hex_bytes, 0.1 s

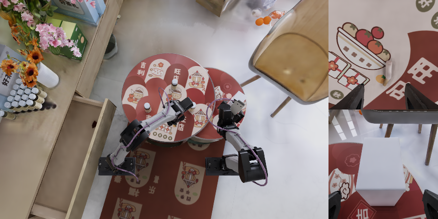R 398 1169 316, 53 54 65, 78 -1 -63, 88. L 51 1207 246, 0 100 -1, 91 1 42, 43. Camera 1262, 0 97 25, 100 0 0

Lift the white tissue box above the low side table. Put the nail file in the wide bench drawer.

8008008008008008000048008008008098057F685E
